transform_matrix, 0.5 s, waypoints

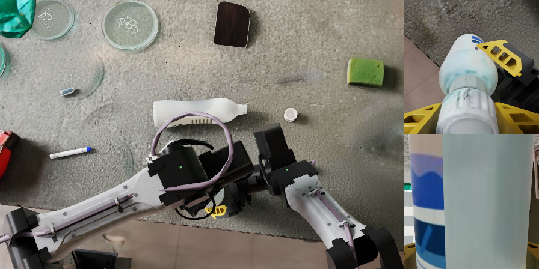R 193 -13 105, -26 87 -41, -94 -32 -9, 72. L 184 -4 190, 10 -8 -99, 80 -59 13, 43. Camera 53 -19 1049, 27 3 -96, 12 -99 0
right matrix: 0.212 -0.943 -0.258 0.193 -0.367 -0.322 0.873 -0.013 -0.906 -0.090 -0.414 0.105; gripper: 0.072
left matrix: 0.596 0.796 0.105 0.184 0.803 -0.591 -0.081 -0.004 -0.002 0.132 -0.991 0.190; gripper: 0.043

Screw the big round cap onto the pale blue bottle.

right matrix: 0.213 -0.942 -0.259 0.193 -0.366 -0.323 0.873 -0.013 -0.906 -0.091 -0.413 0.105; gripper: 0.058
left matrix: 0.595 0.798 0.098 0.186 0.803 -0.589 -0.086 -0.005 -0.011 0.130 -0.991 0.176; gripper: 0.028
